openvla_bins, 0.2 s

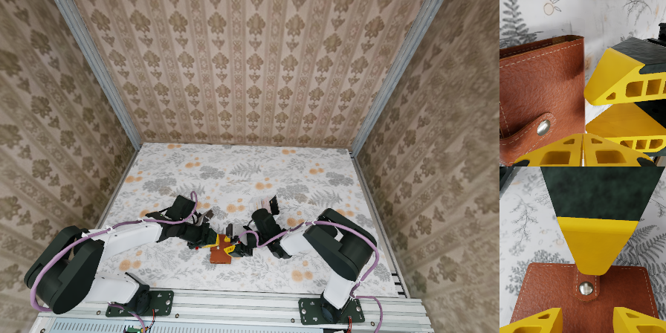R -80 284 797, -91 28 31, -2 -77 64, 30. L -120 271 787, 75 47 47, 66 -47 -59, 0. Camera 837, 1 -65 -76

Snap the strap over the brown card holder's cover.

129 126 125 128 128 128 81 125 125 124 128 127 130 37
